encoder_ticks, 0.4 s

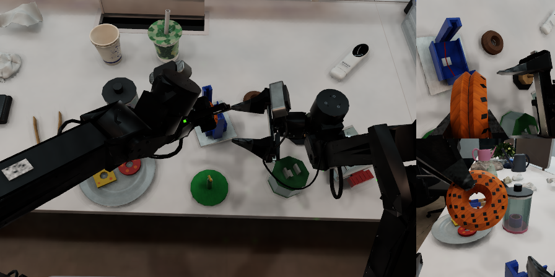R joints 10 117 51 69 -80 6, 361 -74 140, 2 100 -1, 100 -2 -8, 83. L joints -45 94 78 -28 -8 -52, 349 1 187, 59 -40 -71, 3 -86 51, 26. Camera 8 -6 737, 47 -1 -88, 1 -100 2
2161,3383,2625,2837,1141,2114,83,1535,3116,2933,1732,1952,1456,26

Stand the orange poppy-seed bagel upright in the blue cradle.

2119,3290,2529,2736,1201,2220,84,1502,3324,3236,1502,1769,1418,21
